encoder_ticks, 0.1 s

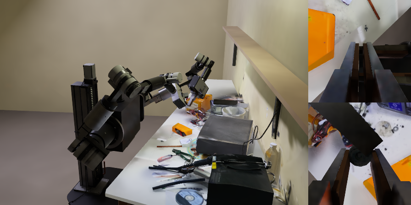R joints 52 99 -16 -75 132 42 64, 459 121 185, 34 63 -70, 39 -77 -50, 17. L joints -28 73 -13 -73 -146 88 -43, 481 129 189, -33 -61 -72, -34 -63 70, 3. Torso joints 237. Base. Head 1 43. Camera 760 -1687 866, -25 91 -34, 96 27 0
2638,3174,1872,1197,3549,2523,2776,17,1732,2877,1900,1222,386,3048,1556,3,237,0,0,2048,2064,2542

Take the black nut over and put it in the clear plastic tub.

2638,3174,1872,1197,3549,2523,2776,55,1732,2877,1900,1222,387,3049,1556,0,237,0,0,2048,2063,2542
